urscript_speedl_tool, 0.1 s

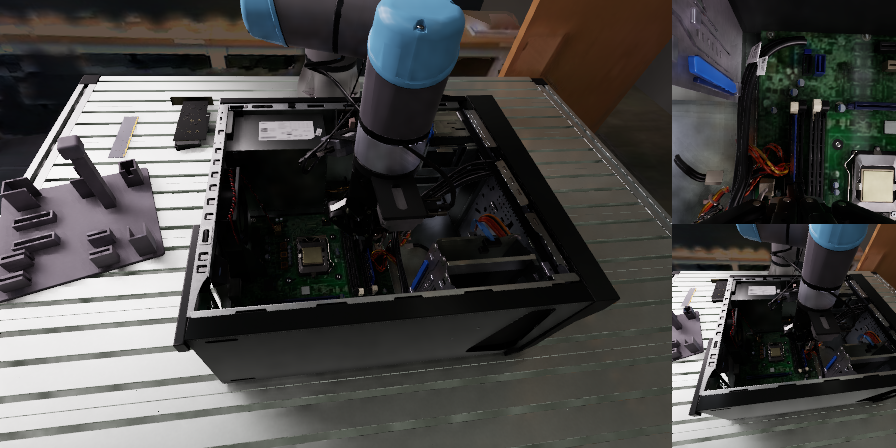R 75 422 300, 0 100 0, -99 0 -13, 1. Camera 474, 5 79 61, 100 -7 0

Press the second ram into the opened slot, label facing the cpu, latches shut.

speedl(in_tool([0.002, 0.001, 0.006, 0.00, 0.00, 0.00]), a=5)
rq_move(255)
